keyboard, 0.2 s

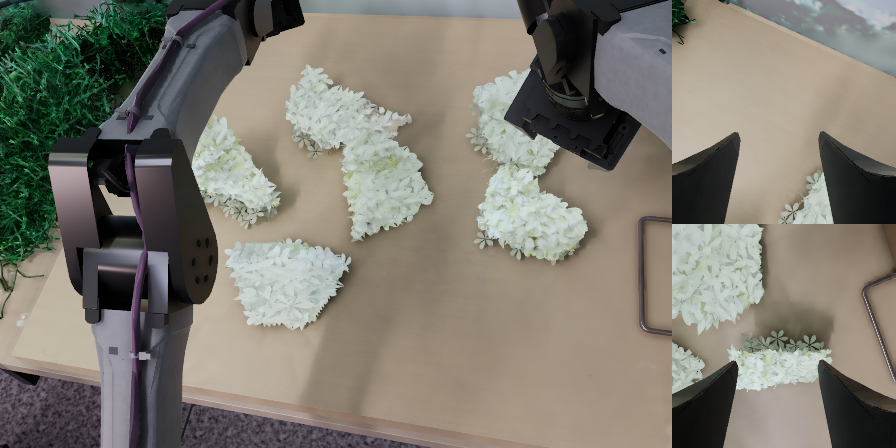R 153 555 437, 25 85 47, 79 10 -61, 61. L -187 558 685, -18 51 84, 97 -3 23, 61. Camera 692, -13 83 54, 99 15 0

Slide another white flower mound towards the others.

R> d16 f22 w9 k4 e2 j1 x1 L> x1
